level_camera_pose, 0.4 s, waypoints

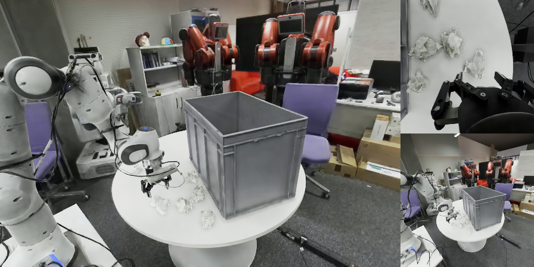R -252 655 769, 1 100 0, -80 1 -61, 86. Camera 742, -3 41 91, 100 7 0
R437664442501600500420501439086

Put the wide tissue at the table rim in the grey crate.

R438669442500600500418500443087
